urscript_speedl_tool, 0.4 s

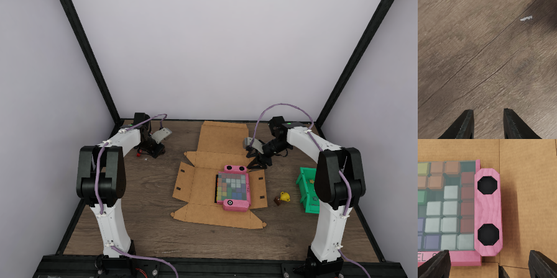R 183 703 522, -62 78 4, 8 2 100, 55. L -209 727 597, 29 87 39, 74 6 -67, 21. Camera 804, 1 73 68, 100 -1 0

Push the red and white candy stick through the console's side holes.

speedl(in_tool([0.000, 0.000, 0.000, 0.00, 0.00, 0.00]), a=5) # right
rq_move(93) # right
speedl(in_tool([0.005, -0.139, 0.012, 0.21, 0.14, -0.40]), a=5) # left
rq_move(172) # left
